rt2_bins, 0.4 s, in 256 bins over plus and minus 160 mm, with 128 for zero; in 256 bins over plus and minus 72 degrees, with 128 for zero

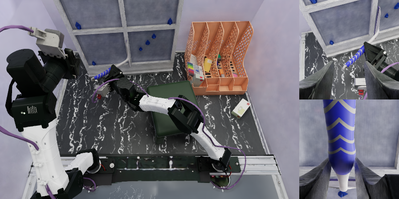R 442 217 207, 78 62 0, 1 -1 100, 28. L 269 290 476, 97 -17 -18, -19 -98 -8, 37. Camera -161 32 936, 50 0 -87, -1 -100 0

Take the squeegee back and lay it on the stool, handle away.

0 133 123 128 129 128 128 255 127 128 128 128 128 127 148
